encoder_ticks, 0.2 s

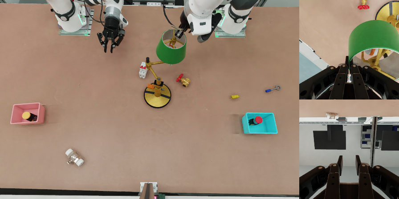R joints 45 7 34 -158 -98 93 -18, 328 -215 213, 99 -6 -12, 6 100 0, 29. L joints -19 -4 -21 -114 -21 103 -93, 328 129 354, -28 -16 -95, 82 -55 -15, 5. Camera 889 6 1027, -34 -1 -94, -1 100 0
2557,2129,2429,256,938,3107,1841,29,1834,2004,1806,755,1815,3215,986,5

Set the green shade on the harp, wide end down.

2557,2129,2429,256,938,3107,1841,29,1831,1999,1803,733,1815,3235,987,0
